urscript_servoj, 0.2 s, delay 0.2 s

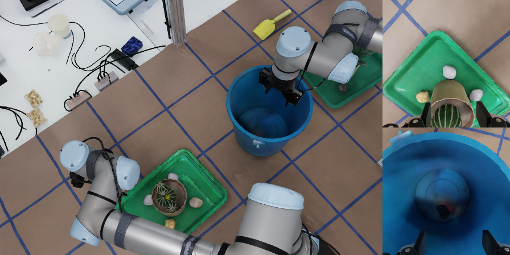R joints 117 -78 77 -88 -92 104, 465 3 327, -2 -3 -100, -97 -22 2, 71. L joints -58 -109 -81 -92 86 -17, 560 545 233, -13 -16 -98, 75 -66 0, 57. Camera 158 520 1454, 32 -20 -93, -61 -79 -4
servoj([2.0470, -1.3558, 1.3352, -1.5446, -1.6023, 1.8220]) # right
rq_move(51) # right
servoj([-1.0161, -1.8944, -1.4112, -1.6037, 1.4997, -0.2885]) # left
rq_move(89) # left

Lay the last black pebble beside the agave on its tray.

servoj([2.0624, -1.3213, 1.2942, -1.5246, -1.6107, 1.9153]) # right
rq_move(53) # right
